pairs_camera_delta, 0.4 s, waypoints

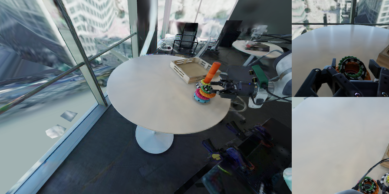R 371 -57 555, -88 -13 46, 43 -65 63, 74. Camera 466, 2 -69 -72

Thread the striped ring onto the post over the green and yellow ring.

position x=-1 y=+4 z=+10 rotation rx=+0.0 ry=+0.5 rz=-1.0 grip=+1
